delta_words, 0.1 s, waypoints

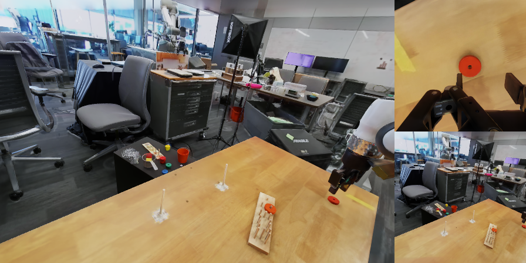R 574 403 464, 2 100 -1, -95 2 -31, 58. Camera 466, 6 44 90, 99 -12 0

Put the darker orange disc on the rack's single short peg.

R right 6 down 4 away 1 ccw 1 tipleft 1 close 1
